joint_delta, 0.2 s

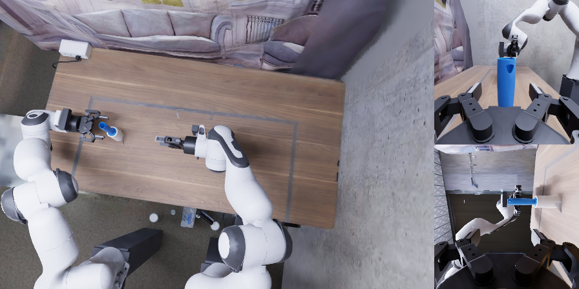R joints -31 39 43 -117 80 114 -102, 552 73 223, 0 100 -1, 0 -1 -100, 85. L joints 17 57 21 -81 -78 58 98, 588 333 168, 0 -100 0, -100 0 1, 78. Camera 348 -203 1426, 18 3 -98, 14 -99 0

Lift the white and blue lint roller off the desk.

R500500500500500500500501 L500500500500500500500458
